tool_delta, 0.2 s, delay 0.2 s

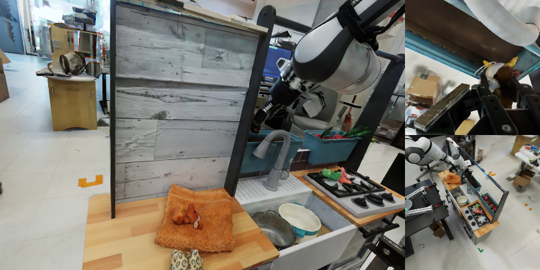R 205 179 608, -29 89 35, -60 12 -79, 31. Camera 497, 6 37 93, 99 -16 0

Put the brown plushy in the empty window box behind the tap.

R509504521500504505469
